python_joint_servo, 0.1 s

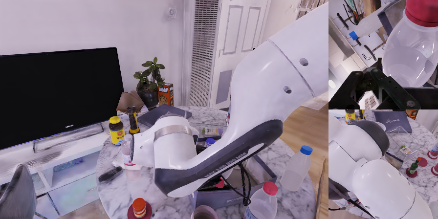R joints 55 52 -23 -86 -13 76 94, 426 172 185, -43 -81 -40, 63 4 -77, 66. Camera 280 617 600, 63 -63 -46, -71 -70 -2
arm.servo_j([0.959, 0.901, -0.407, -1.500, -0.223, 1.330, 1.634])
arm.gripper.move(0.066)

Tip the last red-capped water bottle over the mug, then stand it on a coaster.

arm.servo_j([0.854, 0.690, -0.389, -1.754, -0.390, 1.480, 1.160])
arm.gripper.move(0.026)
